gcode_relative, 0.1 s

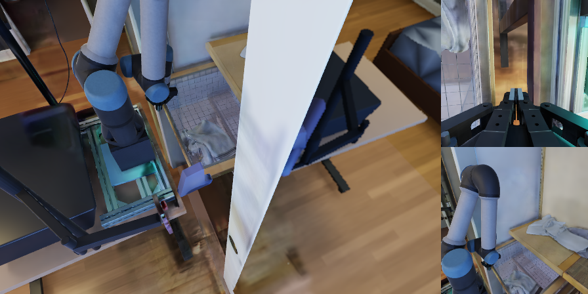R 166 168 -117, -23 0 -97, -97 2 23, 1. Camera 42 -695 832, 25 49 -84, 90 -43 2

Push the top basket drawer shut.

G91 G1 X-0.6 Y0.1 Z-1.8 A0.0 B0.0 C0.0 S0.5
